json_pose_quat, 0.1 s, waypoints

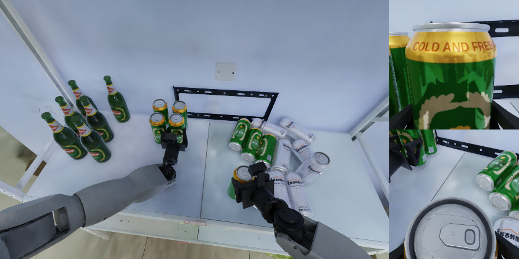R 436 -53 169, 77 39 -51, 45 -89 -1, 66. L 664 221 92, 99 0 14, 0 -100 -2, 67. Base. Head 8 52. Camera 149 68 767, 61 9 -79, 15 -99 0
{"right": {"position": [0.436, -0.053, 0.169], "rotation": [0.119, -0.844, -0.201, -0.483], "gripper": 0.066}, "left": {"position": [0.664, 0.221, 0.092], "rotation": [0.005, -0.654, 0.007, -0.756], "gripper": 0.067}, "base": [0.000, 0.000, 0.000], "head": [0.140, 0.914]}

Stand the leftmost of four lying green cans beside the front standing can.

{"right": {"rotation": [0.120, -0.844, -0.200, -0.484], "gripper": 0.025}, "left": {"position": [0.663, 0.222, 0.090], "rotation": [0.003, -0.653, 0.006, -0.758], "gripper": 0.026}, "head": [0.140, 0.915]}
